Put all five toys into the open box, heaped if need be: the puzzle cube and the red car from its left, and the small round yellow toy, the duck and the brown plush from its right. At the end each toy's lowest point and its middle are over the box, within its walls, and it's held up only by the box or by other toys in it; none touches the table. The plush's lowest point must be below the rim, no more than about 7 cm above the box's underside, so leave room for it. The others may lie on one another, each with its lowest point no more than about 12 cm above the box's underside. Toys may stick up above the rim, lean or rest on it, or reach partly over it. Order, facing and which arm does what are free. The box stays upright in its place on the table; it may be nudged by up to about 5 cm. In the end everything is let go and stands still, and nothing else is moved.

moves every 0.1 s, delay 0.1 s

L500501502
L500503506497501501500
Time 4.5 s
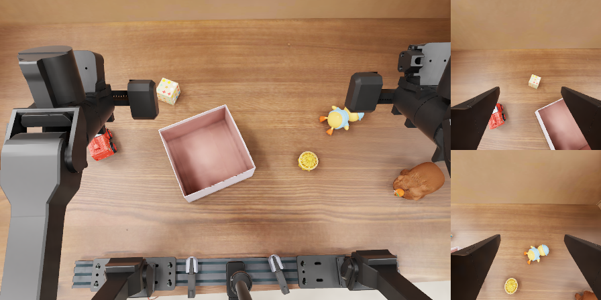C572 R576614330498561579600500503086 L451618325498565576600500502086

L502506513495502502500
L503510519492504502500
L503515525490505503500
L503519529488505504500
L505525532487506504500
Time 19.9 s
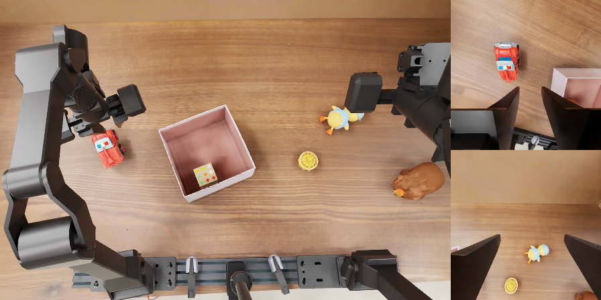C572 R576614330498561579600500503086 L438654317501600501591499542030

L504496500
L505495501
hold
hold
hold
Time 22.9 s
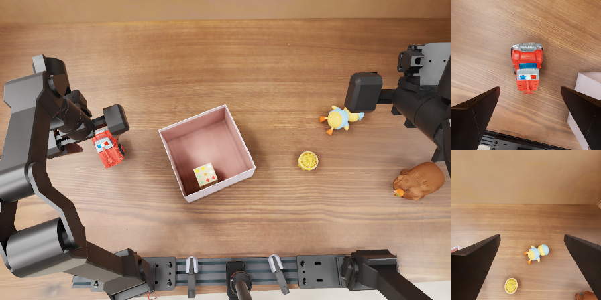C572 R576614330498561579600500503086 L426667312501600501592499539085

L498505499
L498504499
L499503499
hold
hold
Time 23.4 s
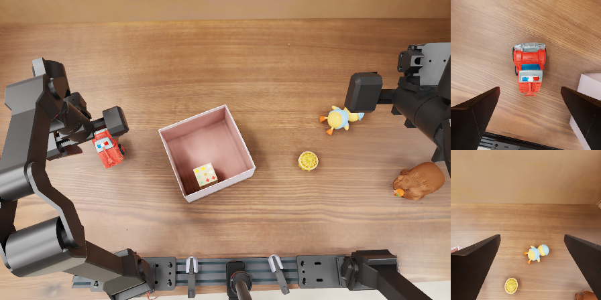C572 R576614330498561579600500503086 L426668312501600500592499539085

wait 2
L500506501
L500512500500499501500
L501515500
L501513500500498501500
L500513500
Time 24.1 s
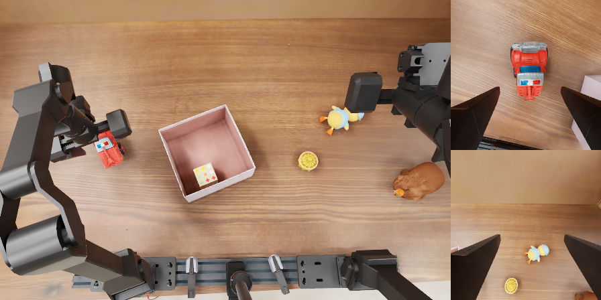C572 R576614330498561579600500503086 L426673312501600501592499539085

L500514501
L500515501
L500510500
L499509500499500500479
L499512500499500500479
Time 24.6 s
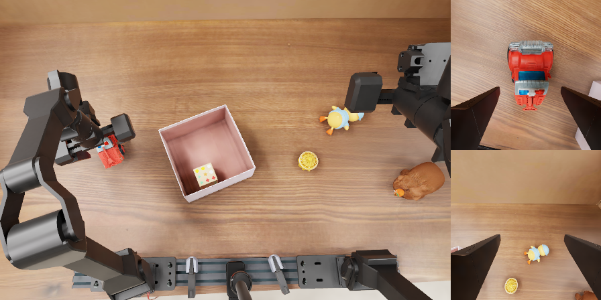C572 R576614330498561579600500503086 L426679312500600501591499541080

L500516500500500500491
L500511500500500500510
L500504500500500500460
L500500500500500500460
L500501501500500500472
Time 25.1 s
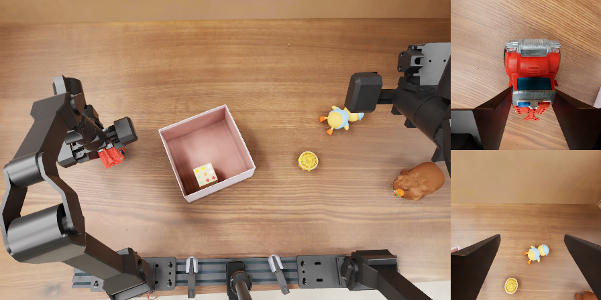C572 R576614330498561579600500503086 L426684312500600500591500541046

L500501500500500500477
L499500500500500500477
L500499500500500500477
L500489499
L500478500
L508464500
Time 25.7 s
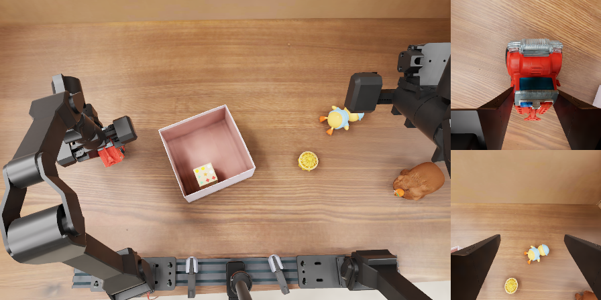C572 R576614330498561579600500503086 L426681312500600500591500541044

L516455499500501500490
L528454499
L534458499
L540462499501500499490
L541465499
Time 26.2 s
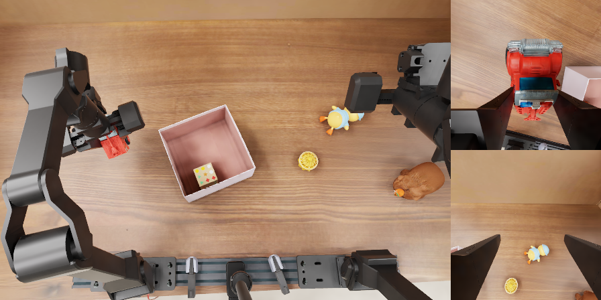C572 R576614330498561579600500503086 L438661312500600500592500540044

L525479499
L508493499
hold
hold
hold
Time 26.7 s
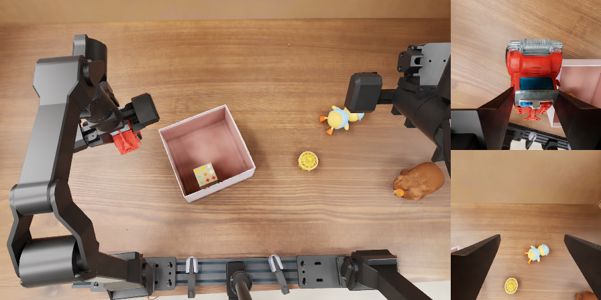C572 R576614330498561579600500503086 L446654312501600500592499540044

hold
L507500502
L527502504
L550505507
L565506505500500499490
L569506501
L561506495500499498490
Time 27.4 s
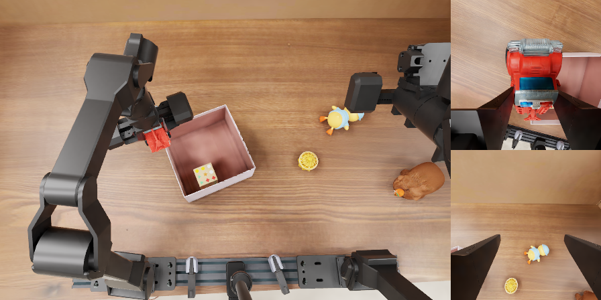C572 R576614330498561579600500503086 L466656314500600500592500539044

L540504495
L515502498
L503501500
hold
hold
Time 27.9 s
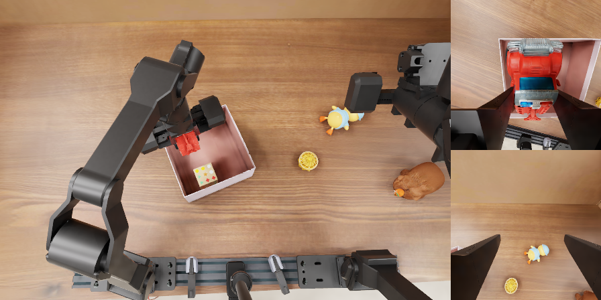C572 R576614330498561579600500503086 L480657313501600500592499540044

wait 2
L500506501
L500512501
L501514502
L500513502
L500513502
L500514501
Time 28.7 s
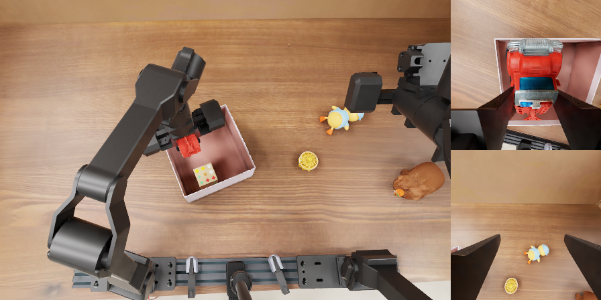C572 R576614330498561579600500503086 L480663313501600500592499540044

L500515500
L501513501
L500514500
L500514500
L501515501
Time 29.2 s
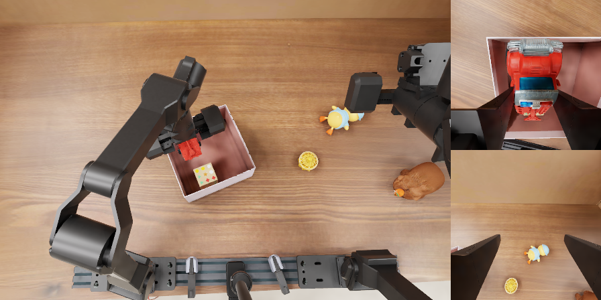C572 R576614330498561579600500503086 L480670313501600500592499540044

L501513501
L500514500
L500514501
L500515500
L501513501
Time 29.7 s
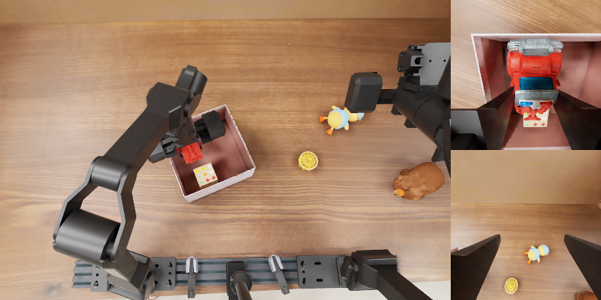C572 R576614330498561579600500503086 L480677313501600500592499540044

L500509500500501501514
L500504500500501501514
L500501500500500500513
hold
L500490500
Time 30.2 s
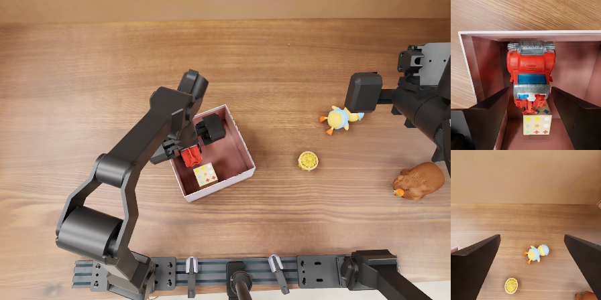C572 R576614330498561579600500503086 L480680314500600500592500540057

L500479500
L500473501501500500530
L501474499500501500530
L491464498503500499517
L482453497506500498500
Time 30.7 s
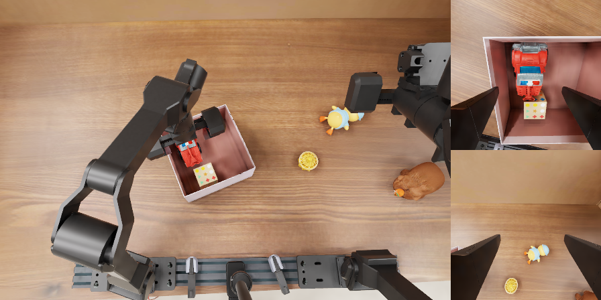C572 R576614330498561579600500503086 L479669313500600501592499540088

L470452496508500499500
L464457495508500500500
L457463494507500501500
L454466494508500501500
L454468493508500502500
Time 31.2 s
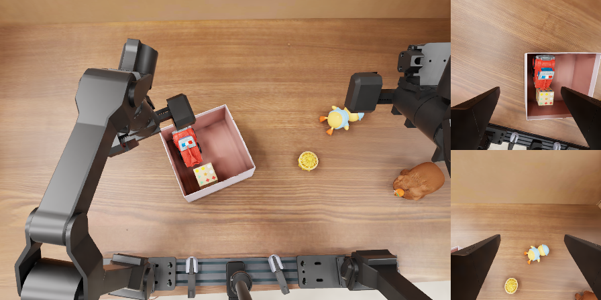C572 R576614330498561579600500503086 L463648311502599513592493540085

L454468493508500503500
L454467494507500505500
L454468494507500506500
L454467493507499506500
L454467493506499507500
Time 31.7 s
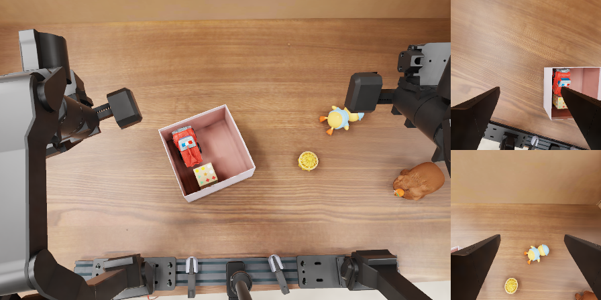C572 R576614330498561579600500503086 L440632308495597526592494539085

L454467493505499508500
L454467494505499509500
L472481496503500505500
L491493498
hold
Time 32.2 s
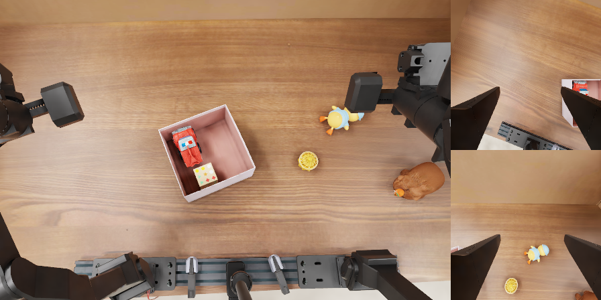C572 R576614330498561579600500503086 L421619305484593533592501539085

hold
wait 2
R495516502495497498500
R483558503482490494500
R470605495467480489500
R463633475456472486500
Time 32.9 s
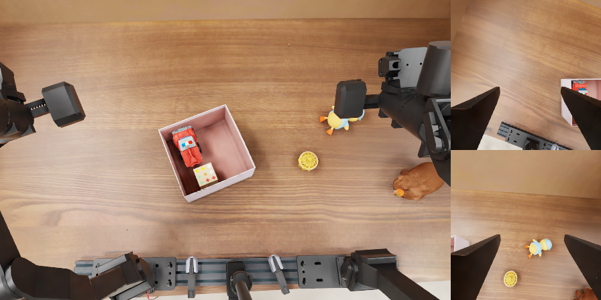C572 R571629330494573568599496513086 L421619305485593533592501539085

R467630453454470486500
R477604444461473489500
R488563457475482493500
R496525481489492497500
R499504497
